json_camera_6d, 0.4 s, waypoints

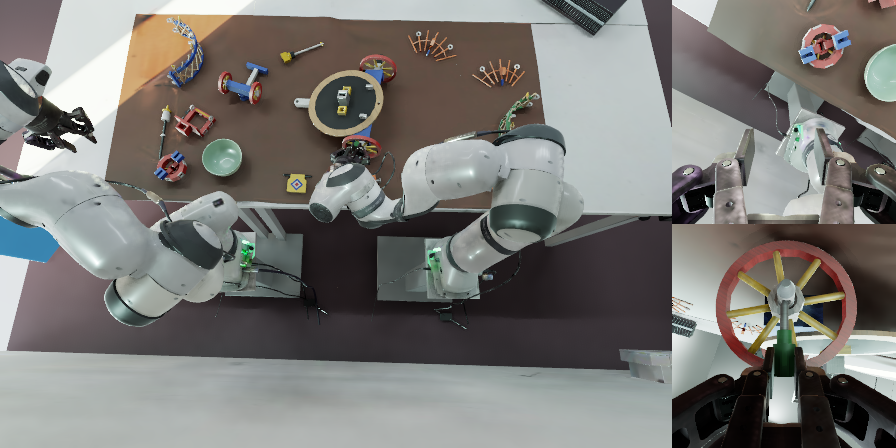R 67 -251 1120, 32 -65 69, -94 -13 31, 18. L -628 -199 853, 1 24 97, 88 -47 11, 49. Camera 1142, 0 -25 -97
{"right": {"position": [0.067, -0.251, 1.120], "rotation": [0.113, 0.748, 0.654, -0.940, -0.134, 0.315], "gripper": 0.018}, "left": {"position": [-0.628, -0.199, 0.853], "rotation": [-0.480, -0.850, 0.216, 0.877, -0.467, 0.110], "gripper": 0.049}}

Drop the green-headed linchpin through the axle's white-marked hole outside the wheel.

{"right": {"position": [0.069, -0.249, 1.130], "rotation": [0.104, 0.740, 0.664, -0.944, -0.138, 0.301], "gripper": 0.000}, "left": {"position": [-0.628, -0.199, 0.853], "rotation": [-0.480, -0.850, 0.216, 0.877, -0.467, 0.110], "gripper": 0.049}}
